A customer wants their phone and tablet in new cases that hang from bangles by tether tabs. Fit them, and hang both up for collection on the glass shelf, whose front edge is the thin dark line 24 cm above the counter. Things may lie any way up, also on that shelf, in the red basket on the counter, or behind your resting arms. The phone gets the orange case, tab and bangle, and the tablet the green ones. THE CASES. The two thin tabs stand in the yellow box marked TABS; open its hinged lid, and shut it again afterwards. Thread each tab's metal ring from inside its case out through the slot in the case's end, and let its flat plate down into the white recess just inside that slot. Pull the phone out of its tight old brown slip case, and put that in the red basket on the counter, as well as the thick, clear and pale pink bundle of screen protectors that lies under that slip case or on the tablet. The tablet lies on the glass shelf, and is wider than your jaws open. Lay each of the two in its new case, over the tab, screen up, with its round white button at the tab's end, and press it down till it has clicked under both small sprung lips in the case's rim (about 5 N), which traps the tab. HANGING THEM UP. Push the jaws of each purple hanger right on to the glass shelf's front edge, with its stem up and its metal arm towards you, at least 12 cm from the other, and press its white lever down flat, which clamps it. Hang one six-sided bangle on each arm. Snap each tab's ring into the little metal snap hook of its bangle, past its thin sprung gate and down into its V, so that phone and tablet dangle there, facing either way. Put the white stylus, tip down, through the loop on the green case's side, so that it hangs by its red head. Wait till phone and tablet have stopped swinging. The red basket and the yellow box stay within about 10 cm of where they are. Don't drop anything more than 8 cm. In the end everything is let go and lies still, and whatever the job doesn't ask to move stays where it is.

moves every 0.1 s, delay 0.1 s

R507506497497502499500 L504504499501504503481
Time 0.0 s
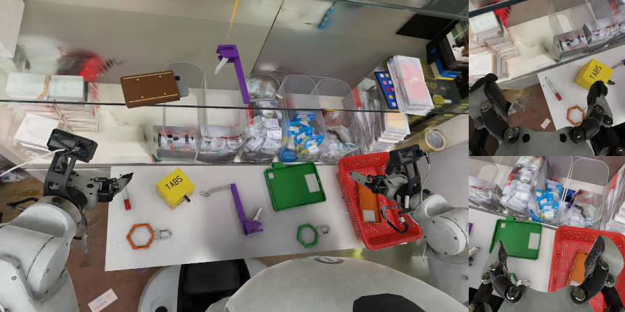C566 R630661317472558576594500534121e652637191 L463657302518560578598500478120e477643182

R514512494495503499500 L509507498503508506481
R522518491492505499500 L514513495503512508470
R527522489490506498500 L517515494503514509480
R529523488490506497500 L518516493504514510471
R529523488490507497500 L518516494504514510481e483483481
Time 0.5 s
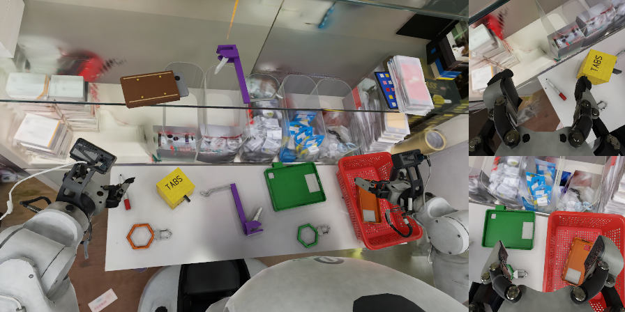C566 R640670313479569570596502527121e653636191 L469662300525557578589518459078e476640177

R529524488490507498500 L519517493503515510472e473479480
R528523488490506498500 L518519491503516512481
R528523488490506498488 L519517492504515511483
R527522488490506498488 L520516493503515510492e470478491
R526521489491506498473 L522516492503515510500e463475492
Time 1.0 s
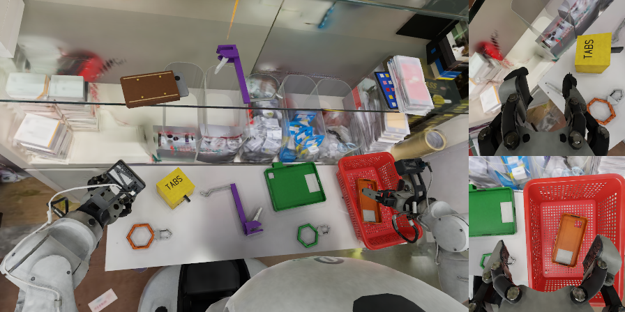C566 R653681306488581558599503515111e655634191 L478669298534555576570539441045e468632172

R525519490492506498479 L522517490504516512500
R524519490492506498468 L524516490504515511500
R523518491492505498478 L523515491504514511500
R523518492492505498467 L524515492505515511500
R522518492492505498477 L523515491505515511500
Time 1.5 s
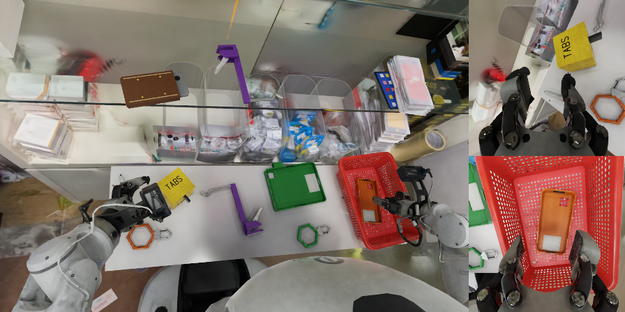C566 R665691300496589546600502505064e658633193 L489676294541556572542558431044e456624171

R522518491492505498467 L523515490506513511500
R522518491492505498478 L524515490507512511500
R519515492493505499485 L525515489510512509500
R514512494495504499500 L523514489511510508500
R508507497497502499500e508494504 L515512491506506505500
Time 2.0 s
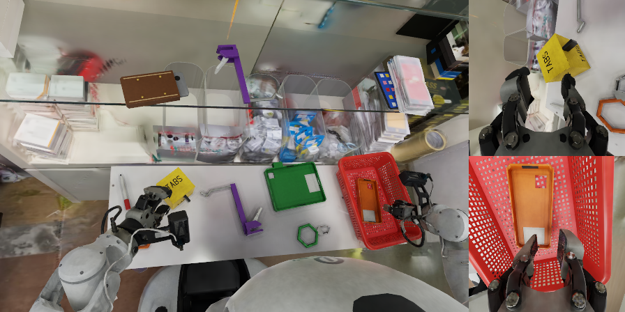C566 R674699296501594535600500497029e660633197 L499682290546551573515576437044e451621172

R503503499e508493502 L514509492505505503500
L512507494507505504500
R500502498 L512508494506504504500
R500501499 L510507495505504504500
L506504497503502502500
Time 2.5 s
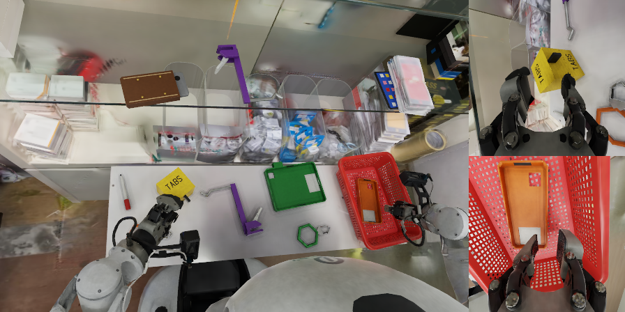C566 R675699296502594534600499496029e662631197 L505686287548546574505583445044e451621172

L505503498502502501500
L505503498503502502500
Re505494500 L506503498503502502500
Re505494500 L506503498503502501500
L505503499503502502500
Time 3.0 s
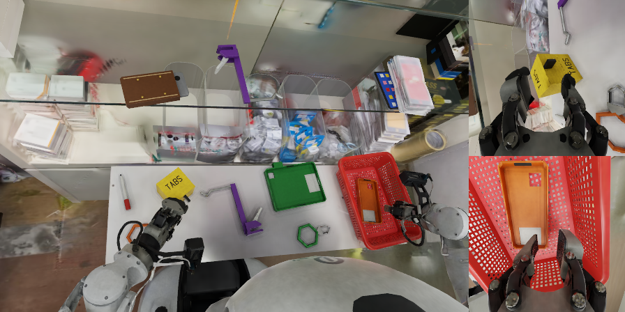C566 R675699296502594534600499496029e663630197 L507687285550543575501586449044e451621172

L505503499503501502500
L503501500
Le497499502
Le496499503
hold
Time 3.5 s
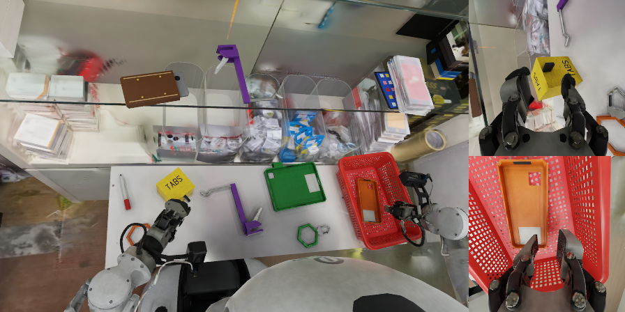C566 R675699296502594534600499496029e663630197 L509688285550542576499588452044e452622173

hold
hold
R500505499 L503504505
R500509499 L507507510
R499513499500500500494 L510510516
R498514500500500500494 L512512519
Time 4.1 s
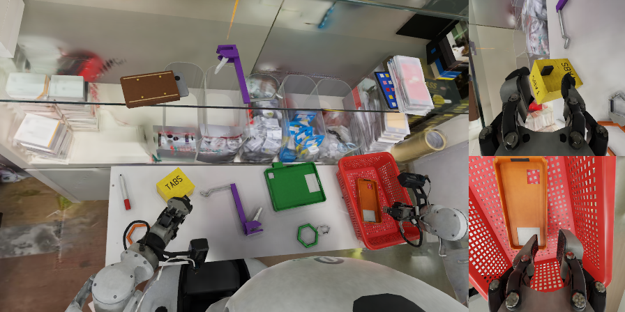C566 R675703295502594534600499496027e663630197 L511690288550542576499587451044e453625175

R498515501500500501494 L511510517
R499515501 L509507514
R499512501 L504503508499499499500
R499509501 L501499505499499497500
R499505502 L497492505497497493500
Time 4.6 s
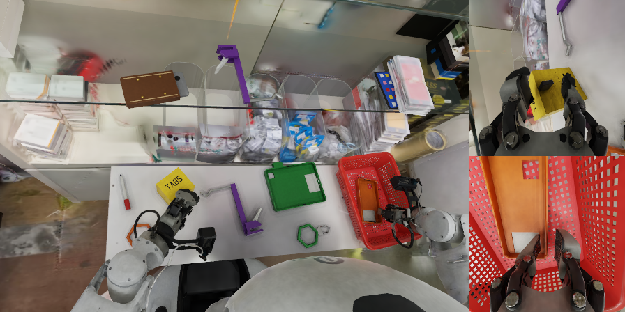C566 R674709295501594533600500496021e662632198 L515693293550542575501587450044e456631179

R499502501 L493486507495495490500
R499500501500500500495 L491481509493493488500
R500499501500500500495 L490481509492493486500
R500499502500500500490 L487481512493492485500
R500499502501500500492 L485483513493492486500
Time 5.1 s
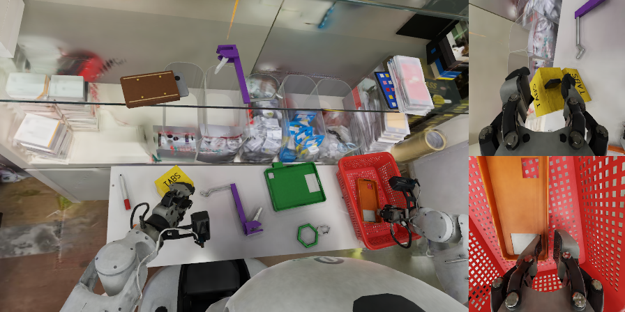C566 R674710295501594533600500496014e662632199 L511686298551542575526576440044e457632179

R500499502501500500486 L485485514492493486500
R500499501500500500491 L484486516493492486500
L482488518493492486500
L482491517492492486500e504508509
L480493518493492486500
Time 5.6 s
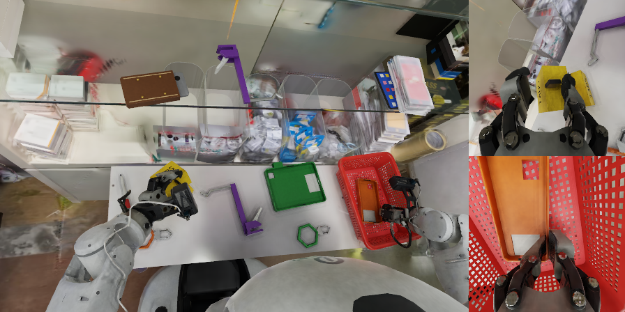C566 R674710295501594534600500496003e662632199 L504680305552541575552554434044e461636181

L481495517493493486500
L480498518492493486500
L480500519492492486500
L480502518492492486500
L482504516492493486500
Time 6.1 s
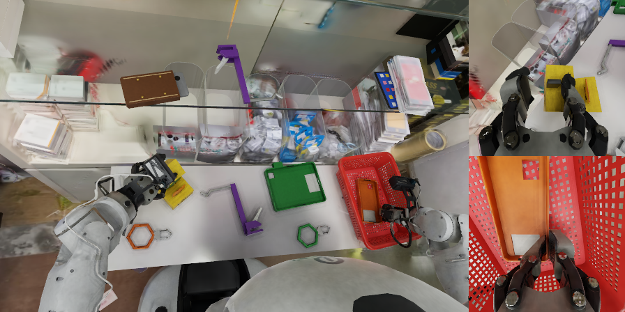C566 R674710295501594533600500496003e662632199 L496680313553539575571527435044e463640188

L488502511496495492500e494502511
L490503509497496493500e490499509
L493506507495498492500
L492507507495497493500
L492505506497497495500
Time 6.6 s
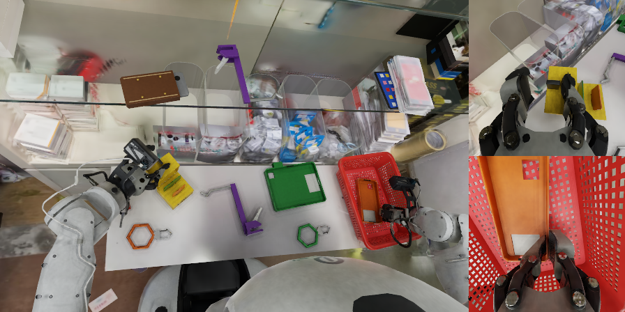C566 R674710295501594533600500496003e662632199 L491682318554538575579510439044e462642193

L495503503498498497500e492497504
L496503503498499498500e489496503
L498504502498499497500
L497504503498498496500
L497504503497498496500
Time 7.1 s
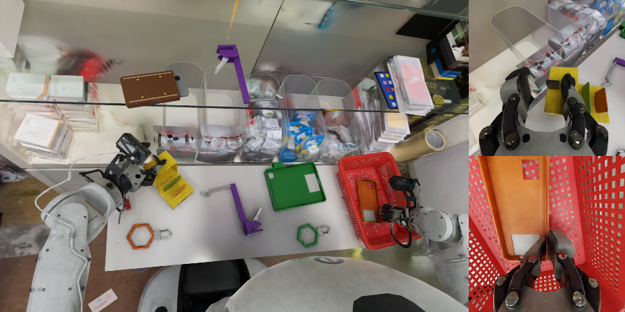C566 R674710295501594533600500496003e662632199 L489683320554537576581502441044e460642195

L496504503497499497500e493498505
L497503502e491496503
L499502501
hold
hold
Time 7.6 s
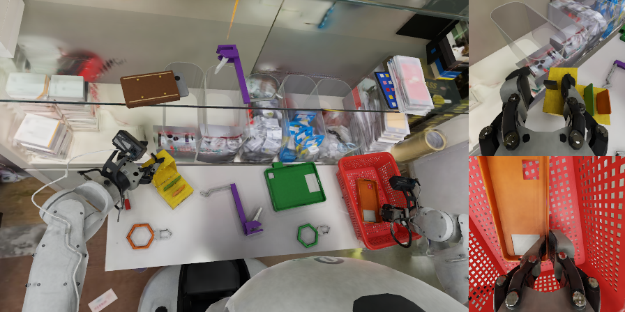C566 R674710295501594533600500496003e662632199 L488684321554538575582499442044e458641196

hold
R500491500 L496497494
R500481500 L491493488
R494472499500502501498 L485490483
R488468497500504503498 L483489481499499501500
R489477498501503503498 L487493486e486486487
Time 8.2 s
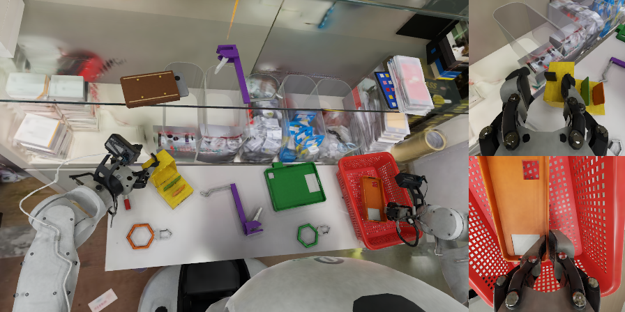C566 R672700295500594533600502493003e662631197 L483681316554538575582498442044e455638192

R486481497500505504498 L489496488497500502504e484485491
R478479494499508507498 L488499487494501504500
R473474495500508508498e503493493 L486498487494500505500
R473475495500508508498e506489493 L485498489493500505505
R474477493499507507498 L485500489491499506500
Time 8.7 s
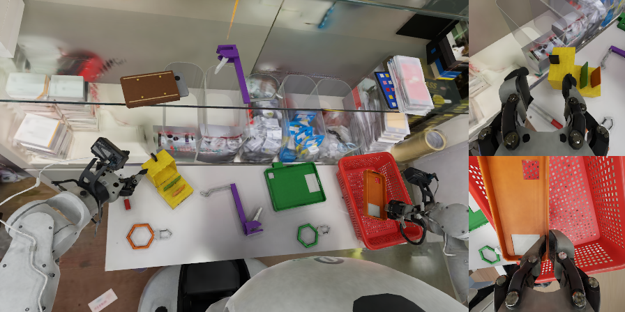C566 R661688294494594534597514480003e662630194 L477680310551549571582498443049e449632188

R472477494499507508498 L484500490491499507500
R482485496500505505498e507489497 L491500494495500504500
R480489498500500503498e514483500 L490500494494500504500
R473491494498496502498 L485502490490500506500e485486501
R471492495498496503498 L485500491492500507500
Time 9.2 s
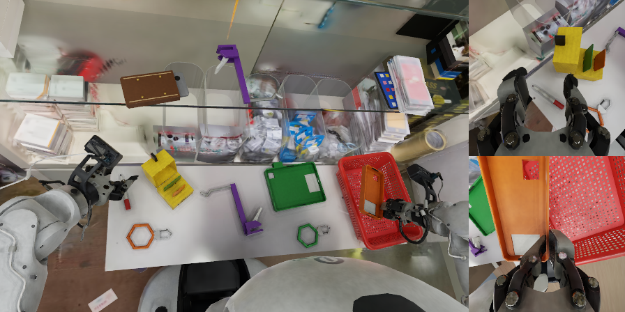C566 R650680293487593534594522475003e665625194 L470681306545564563583497444051e444627188

R468498495498491502498 L485501490491500507507
R464501497498486501498e520482516 L484502488489500507507
R470501497498487500498e522479517 L485500492492500507505
R472503495498487499498 L486500492492500507505
R466504495498485500498 L484501489489500507500
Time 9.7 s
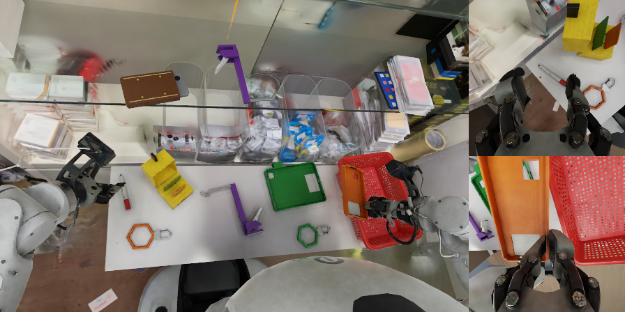C566 R635679292480594528597523492003e672619201 L463683300536578551583499444059e438620191

R470503496498487500498 L485500492492500506500
R470502498499487500498e515485529 L485499493492500506500
R465502498499485500498e516482536 L484501490490499507500
R472502496498487499498 L487500493492500506500
R472502497498487499498 L491500494493500505500
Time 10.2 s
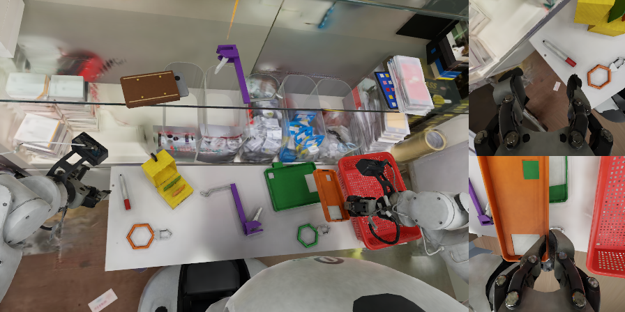C566 R619680291474594520596523515003e678615214 L455683296525589537583499445062e433615195

R466503497498485500498 L489501493493500505500
R473502498499488500498 L492500495495500504500
R473501500499488500498 L496500498
R467502498499485500498
R469500500500487500498
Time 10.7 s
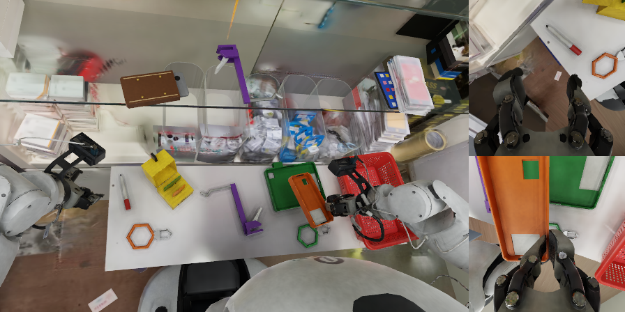C566 R604682290471595510590523538003e678616229 L451684294520593531584500445062e431613197

R469498499501489501498
R465498497502488502498e488514521
R464498494502488503498e488510522
R466497495503488503498
R464497493503488503498
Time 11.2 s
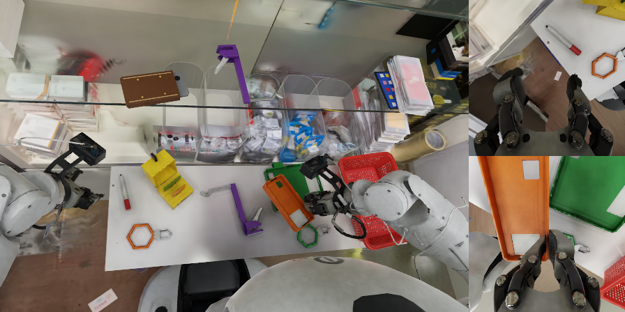C566 R588681290467594508579523556003e672625239 L452684294520593531584500445062e431613197

R462496492504488503498
R476497494502492502498e493501516
R475497493502492503498e494498518
R471497495504490502498
R463496492504488503498
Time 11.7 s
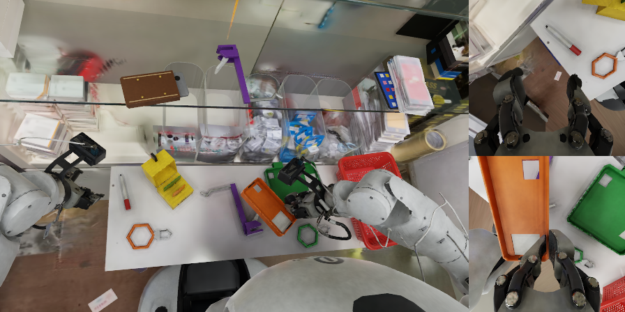C566 R573679288462592507567522571003e666629247 L452684294520593531584500445062e431613197

R476498494502493502498
R477498494502493502498e490500516
R470498493503490502498e486501521
R464497493504488503498
R478499495502492502498
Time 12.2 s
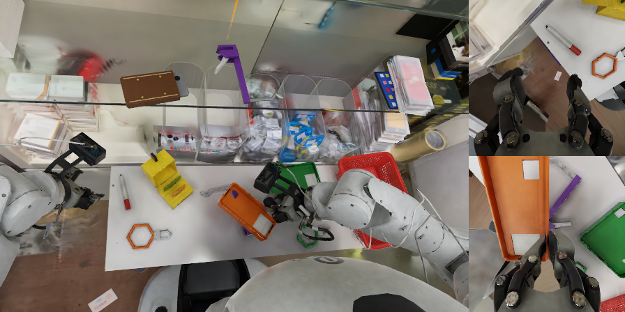C566 R557677286456590506553520582003e658633255 L452684294520593531584500445062e431613197

R479505493502491501498
R472511492504486500498e481501519
R476509491503489500498e485497519
R484516494504488499498
R484527492504485497498
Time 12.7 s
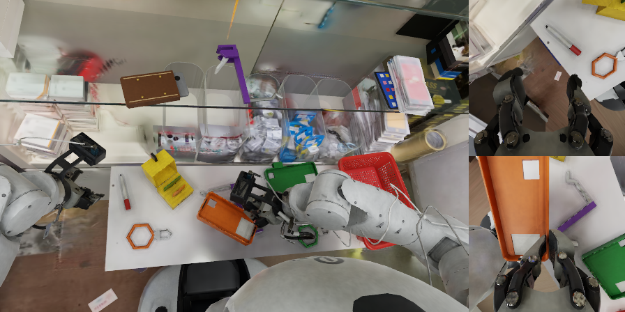C566 R547681283455589504536514592003e650635262 L452684294520593531584500445062e431613197

R489522492502489497498
R489522492502489498498
R486528493504486497498e483500512
R489524492502490497498e486498512
R492519495503491497498
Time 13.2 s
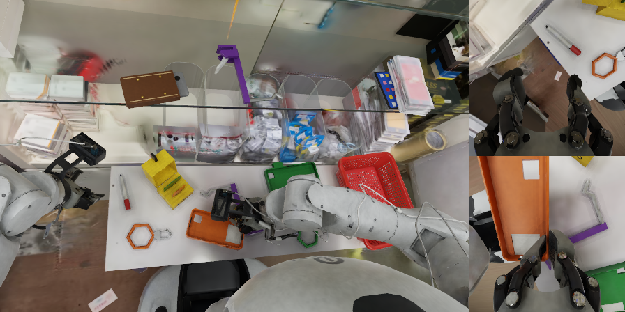C566 R540693280460591499516508598003e643636266 L452684294520593531584500445062e431613197

R492519495503490498498
R491519493502490498498
R493516495502493498498
R496509497501496499498
R497508496500496499498
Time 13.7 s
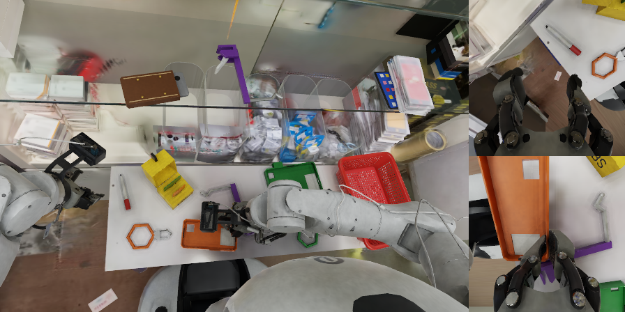C566 R537700279463593497502504600003e637637269 L452684294520593531584500445062e431613197

R496508497501496499498
R496508497501496499498
R497507497500497499498
R498507497500497499498
R497507497501497499498e496497505
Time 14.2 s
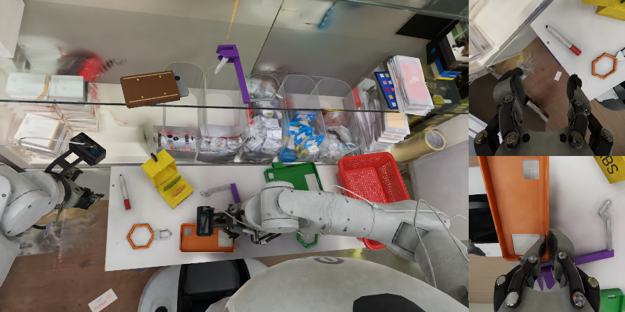C566 R535704278464593496496503600003e635637270 L452684294520593531584500445062e431613197

R497506497e496497505
R498505498501498500498
R500503498
R500502499
hold
